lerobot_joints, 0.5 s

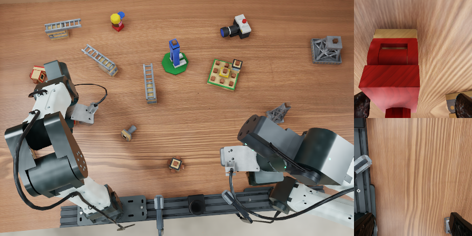R joints 55 56 67 -87 1 -37, 96 -125 210, 15 20 -97, 99 0 16, 68. L joints 16 103 59 -40 -27 107, 283 414 49, -4 48 -88, -100 -3 3, 67. Camera -4 50 883, 31 -1 -95, -7 -100 -1
{"right_j1.pos": 55.1, "right_j2.pos": 56.3, "right_j3.pos": 67.0, "right_j4.pos": -87.4, "right_j5.pos": 1.3, "right_j6.pos": -37.1, "right_grip.pos": 72, "left_j1.pos": 16.1, "left_j2.pos": 103.0, "left_j3.pos": 58.9, "left_j4.pos": -40.4, "left_j5.pos": -26.6, "left_j6.pos": 107.3, "left_grip.pos": 71}

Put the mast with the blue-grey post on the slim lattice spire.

{"right_j1.pos": 55.1, "right_j2.pos": 56.3, "right_j3.pos": 67.0, "right_j4.pos": -87.4, "right_j5.pos": 1.3, "right_j6.pos": -37.1, "right_grip.pos": 72, "left_j1.pos": 8.8, "left_j2.pos": 94.4, "left_j3.pos": 62.9, "left_j4.pos": -52.3, "left_j5.pos": -21.5, "left_j6.pos": 91.8, "left_grip.pos": 72}
